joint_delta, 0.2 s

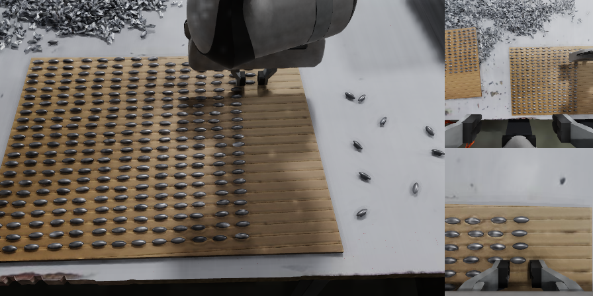R joints 14 28 2 -139 -6 167 64, 456 -90 22, 0 0 -100, 4 -100 0, 22. L joints 0 -39 0 -159 0 120 46, 329 234 317, 1 0 -100, -1 -100 0, 78. Camera -4 -14 499, 56 -4 -83, -3 -100 3

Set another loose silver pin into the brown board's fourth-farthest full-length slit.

R493446511479507465496506
